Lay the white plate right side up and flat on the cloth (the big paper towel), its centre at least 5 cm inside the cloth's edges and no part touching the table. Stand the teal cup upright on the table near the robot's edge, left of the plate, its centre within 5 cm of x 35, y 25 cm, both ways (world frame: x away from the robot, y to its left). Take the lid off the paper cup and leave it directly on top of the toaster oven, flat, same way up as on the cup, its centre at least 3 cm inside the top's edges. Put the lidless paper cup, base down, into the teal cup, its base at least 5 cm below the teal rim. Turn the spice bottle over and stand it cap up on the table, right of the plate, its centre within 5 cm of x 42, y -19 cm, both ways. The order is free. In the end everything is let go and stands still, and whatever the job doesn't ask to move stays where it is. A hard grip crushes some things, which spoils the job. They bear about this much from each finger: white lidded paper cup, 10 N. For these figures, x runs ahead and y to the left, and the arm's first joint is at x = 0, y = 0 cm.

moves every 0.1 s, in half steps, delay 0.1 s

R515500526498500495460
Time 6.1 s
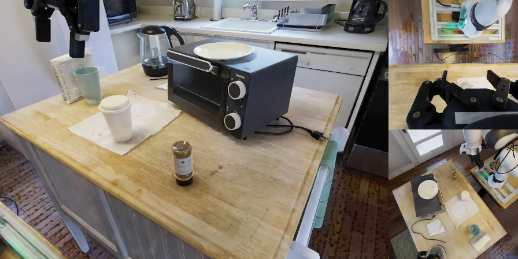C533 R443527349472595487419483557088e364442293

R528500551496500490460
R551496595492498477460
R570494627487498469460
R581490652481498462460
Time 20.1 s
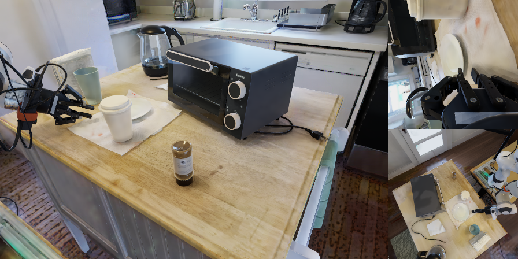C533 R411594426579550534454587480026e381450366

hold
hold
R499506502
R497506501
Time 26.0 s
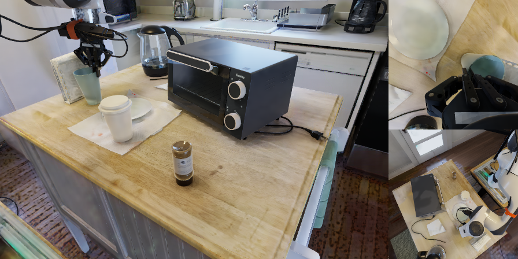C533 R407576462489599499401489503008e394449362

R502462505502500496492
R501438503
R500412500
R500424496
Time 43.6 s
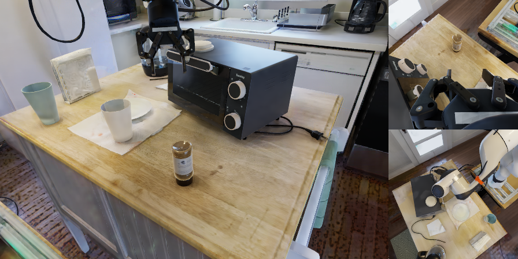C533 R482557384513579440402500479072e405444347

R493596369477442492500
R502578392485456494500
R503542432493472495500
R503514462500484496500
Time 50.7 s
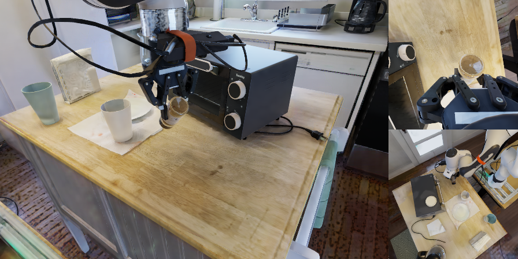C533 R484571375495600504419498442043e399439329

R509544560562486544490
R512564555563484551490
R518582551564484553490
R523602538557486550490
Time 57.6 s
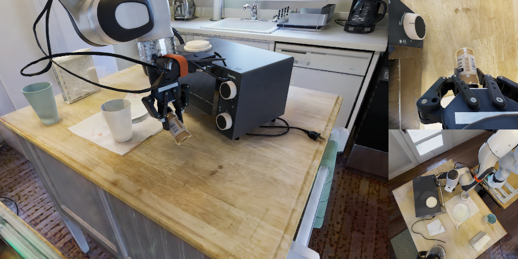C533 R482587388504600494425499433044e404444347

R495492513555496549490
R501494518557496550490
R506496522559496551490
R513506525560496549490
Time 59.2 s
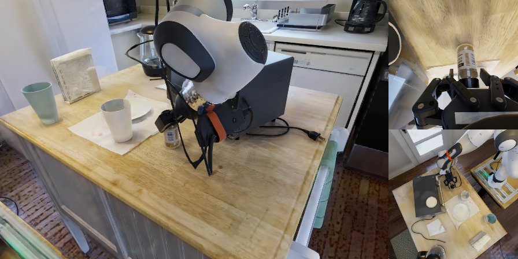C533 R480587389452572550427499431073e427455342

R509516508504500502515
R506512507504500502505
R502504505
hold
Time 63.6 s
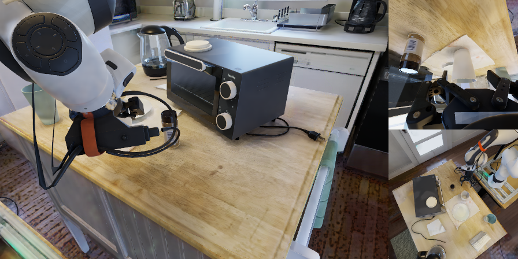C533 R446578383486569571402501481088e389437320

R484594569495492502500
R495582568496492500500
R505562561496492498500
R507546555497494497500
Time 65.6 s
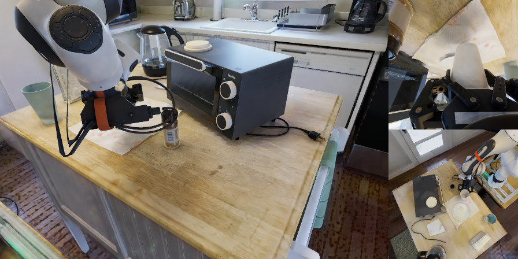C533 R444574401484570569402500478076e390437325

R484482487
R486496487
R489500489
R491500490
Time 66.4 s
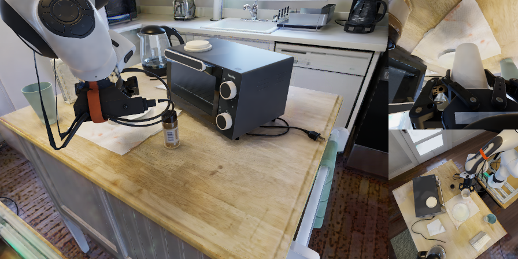C533 R442572400483571569403499477076e385436321

hold
hold
hold
hold
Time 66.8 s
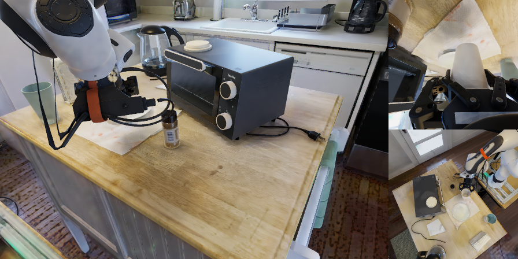C533 R442572400483571569403499477076e384436320

R490472504500490500500
R479442509500480500500
R440406529502460501500
R407378545506442500500
R372378561506426500500
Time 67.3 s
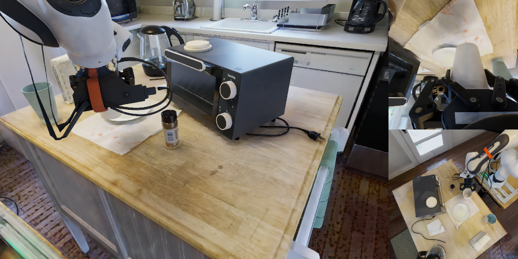C533 R435563402471572564408499460076e378436316

R352390568504416500500
R336416574502410501500
R328436579501408503500
R325458585501416503500
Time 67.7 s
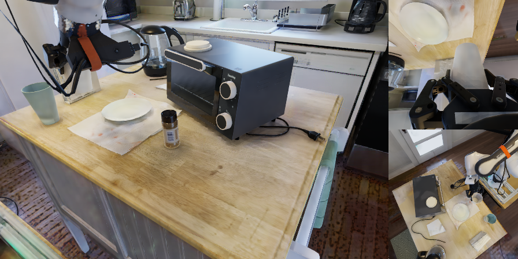C533 R411549411448572546434500425076e371437311

R326472589500424504500
R329492591500448504500
R331506591501468507500
R359518582503484508500
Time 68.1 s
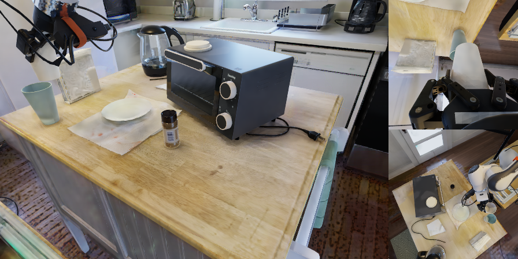C533 R384546421437573527460500408076e372437314

R387526572503494508500
R432520554503500508500
R465512542503502508500
R486504533503502508500
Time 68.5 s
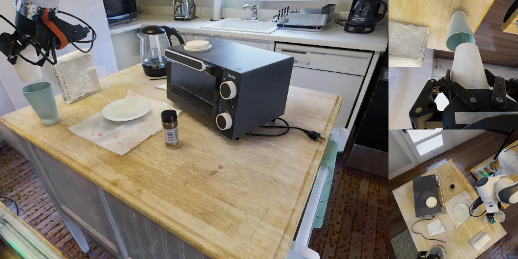C533 R372549426436573524464500407076e372436317

R492500529503502508500
R492498529503502508500
R492496529504502506500
R494498526504500506500
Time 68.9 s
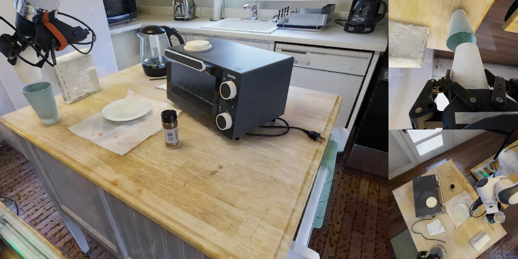C533 R371549428435572525463499407076e373436318

R494500519
R495502511
R498502504
hold
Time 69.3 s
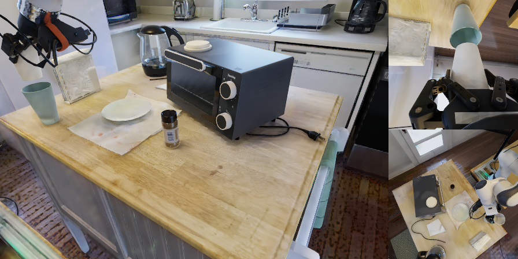C533 R370549430434570526463499407076e375436321

hold
R502496496
R500496496
R500496496
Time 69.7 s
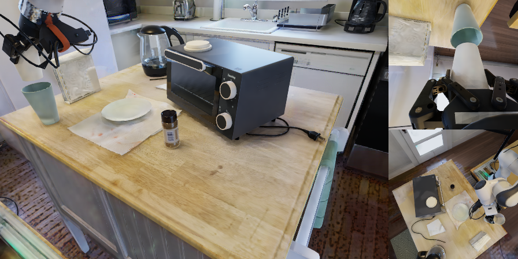C533 R370549430434570526463500407076e375436321

R500496496
R500496496
R500496496
R500498496
R500498496
R500500496
R498502495
R498502495
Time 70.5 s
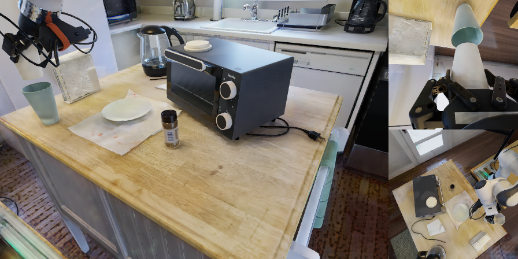C533 R370549430434570526463500407076e375436321

R498504495
R500502496
hold
hold
hold
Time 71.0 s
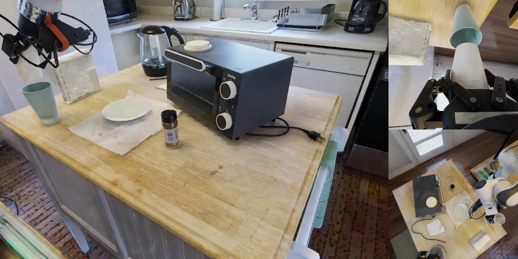C533 R370549430434570526463500407076e375436321

hold
R498520499
R499540497
R498554499
R500564504
R499564508
R498562510
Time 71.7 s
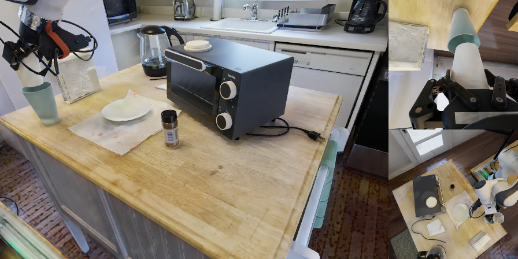C533 R370555428434570526463499407076e376436323

R498558510
R497554512
R497550512
R497546512
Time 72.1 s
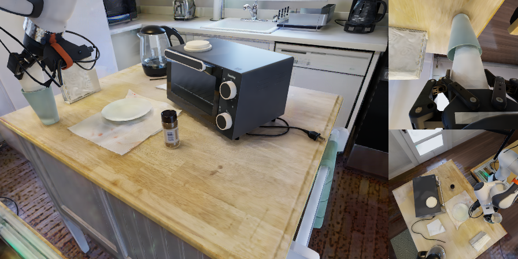C533 R370562428434570526463499407076e379436328

R498544510
R498542510
R498534510
R498526510
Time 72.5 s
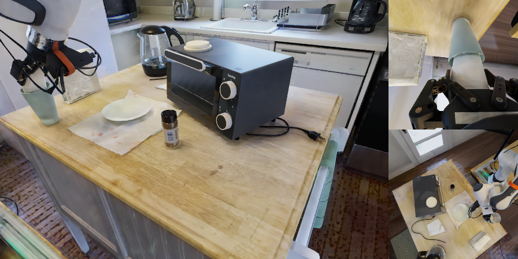C533 R370566428434570526463499407076e380437331

R497518512501500498512
R497514512501500498512
R497510512501500498509
R498506510
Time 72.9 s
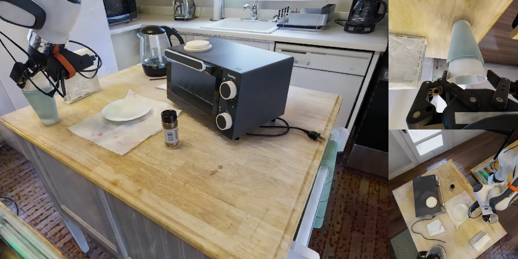C533 R370568428434571526463499407088e381437333

R501502509
R501500507
R502500505
hold
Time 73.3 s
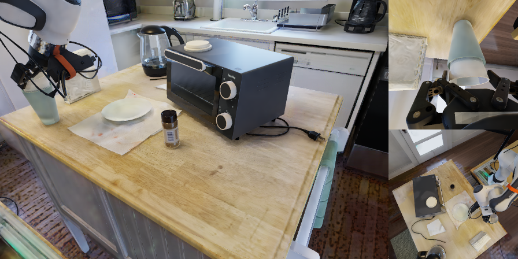C533 R370568429434571526463500407088e382437334

hold
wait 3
R519494491
R537490485
R558480475
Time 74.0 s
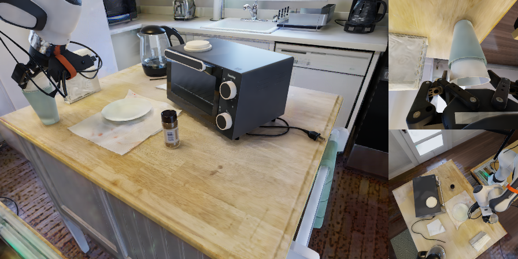C533 R371568429435571527462500407088e382437334

R574468464
R579448457
R578430455
R564402457
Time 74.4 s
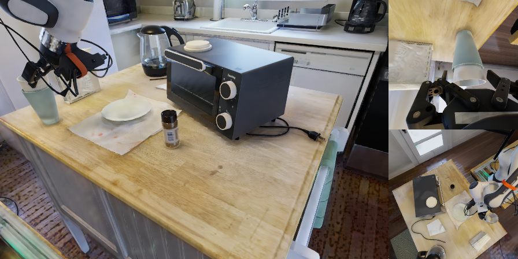C533 R382565426435571528461501408088e382437330

R551380461
R532380466
R520386467
R507422468494498500500
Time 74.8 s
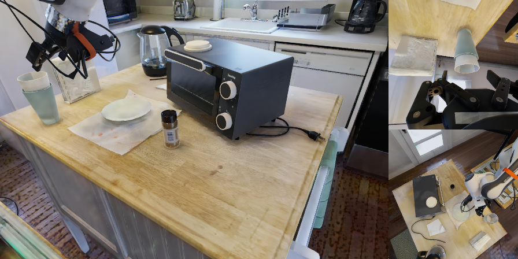C533 R389550425434570529462503407088e379436323

R502456468493498501500
R500480470491498501500
R501494472490500502500
R503496473490500502500
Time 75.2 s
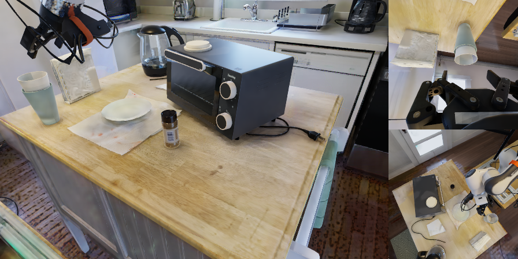C533 R389545424435570529463503407088e376436319

R503496473492500503500
R502494479493500501500
R502494486
R499494493
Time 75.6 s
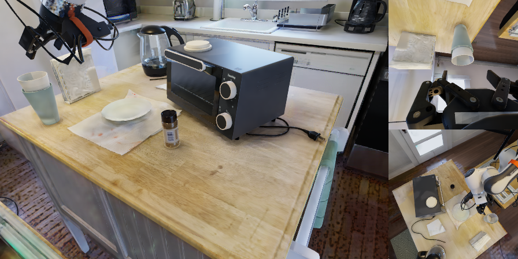C533 R390545422434570526463499407088e376436318

R497496497
hold
hold
R498504499
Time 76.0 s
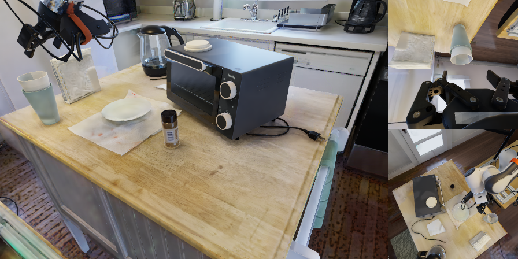C533 R390543421434570526463499407088e375436317

R498504499
R498504499
hold
hold
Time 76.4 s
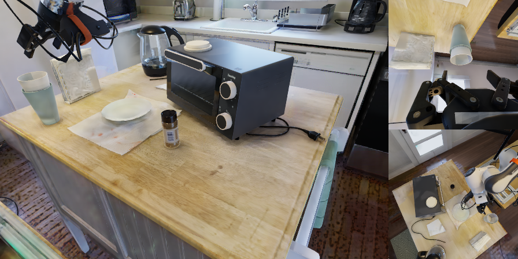C533 R390544421434570526463499407088e375436317

hold
hold
hold
hold
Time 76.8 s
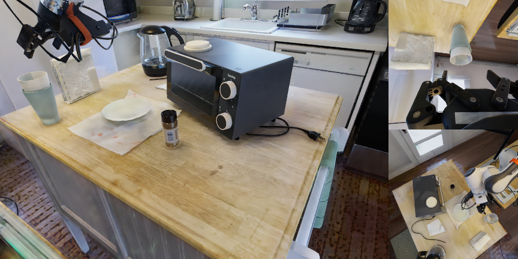C533 R390544421434570526463499407088e375436317

hold
hold
hold
hold
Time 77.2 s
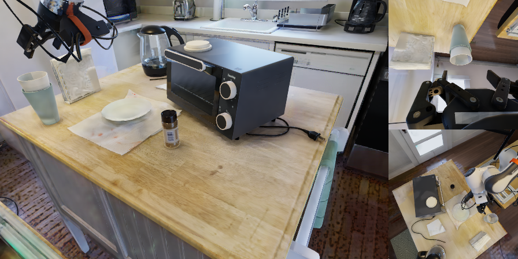C533 R390544421434570526463499407088e375436317

done
